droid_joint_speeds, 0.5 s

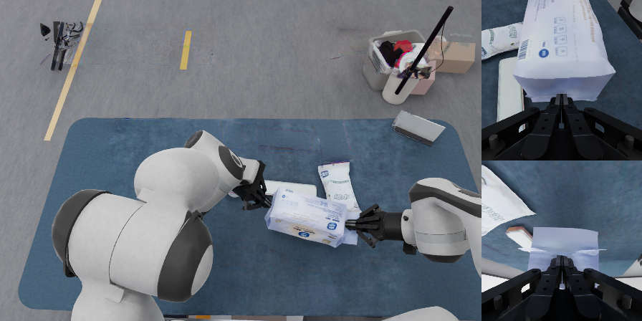R joints 20 -18 -50 -166 51 133 -7, 322 -251 140, 24 72 -65, -95 31 -1, 1. L joints -23 8 3 -141 -59 132 91, 395 -4 122, -19 -60 -78, -95 30 0, 1. Camera -12 53 1108, 49 2 -87, 2 -100 -1

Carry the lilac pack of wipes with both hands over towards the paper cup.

[0.26, 0.04, 0.15, 0.00, 0.27, 0.09, -0.03, 1.00, 0.14, -0.15, 0.11, -0.20, 0.02, -0.02, 0.10, 1.00]
